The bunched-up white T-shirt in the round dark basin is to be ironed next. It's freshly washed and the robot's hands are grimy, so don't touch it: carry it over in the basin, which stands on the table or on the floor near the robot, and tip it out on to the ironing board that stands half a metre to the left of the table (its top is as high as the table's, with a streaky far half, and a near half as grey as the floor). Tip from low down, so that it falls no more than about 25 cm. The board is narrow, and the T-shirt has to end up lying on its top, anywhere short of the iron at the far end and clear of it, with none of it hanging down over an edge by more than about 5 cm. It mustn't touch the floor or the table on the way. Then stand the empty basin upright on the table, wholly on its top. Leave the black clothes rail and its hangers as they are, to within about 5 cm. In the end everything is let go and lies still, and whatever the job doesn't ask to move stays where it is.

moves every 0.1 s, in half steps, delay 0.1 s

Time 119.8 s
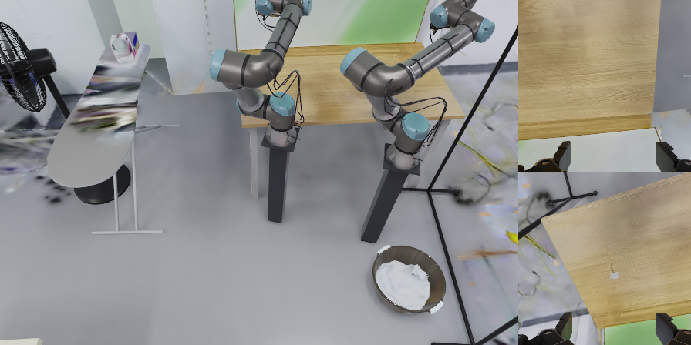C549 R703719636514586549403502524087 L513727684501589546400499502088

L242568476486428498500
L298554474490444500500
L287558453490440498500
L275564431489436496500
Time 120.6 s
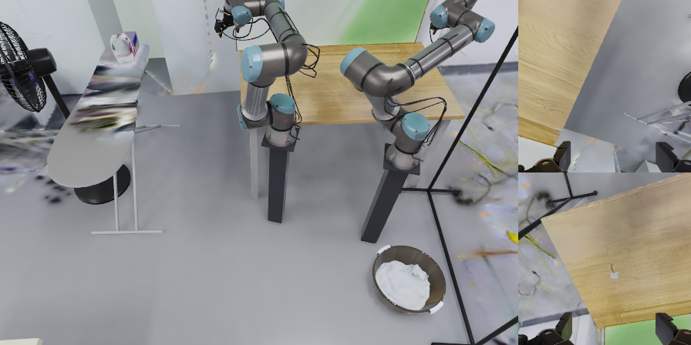C549 R703719636514586549403502524087 L458741674480593532413499450088

L337556383493450495500
L326562354493444493500
L327568330493440491500
L365554358493452493500
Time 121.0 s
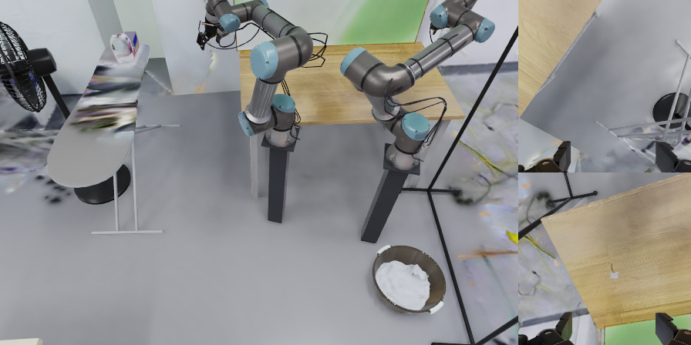C549 R703719636514586549403502524087 L436749659476594523428499431088

L363560332495448493500
L369564313495446491500
L371568291495442491500
L402554331497454492500
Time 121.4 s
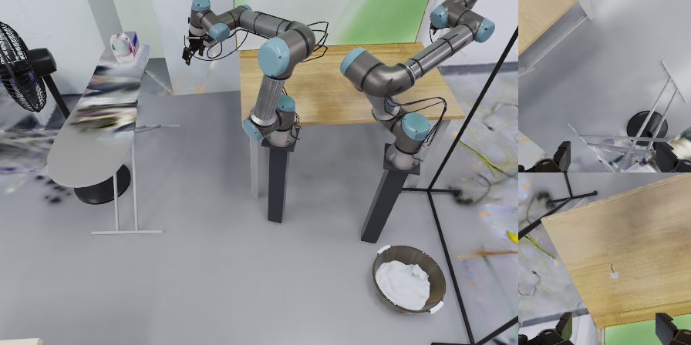C549 R703719636514586549403502524087 L420755642475595516442499418088

L415554327497454492500
L428552329497456492500
L438552327499458492500
L447550338499460492500
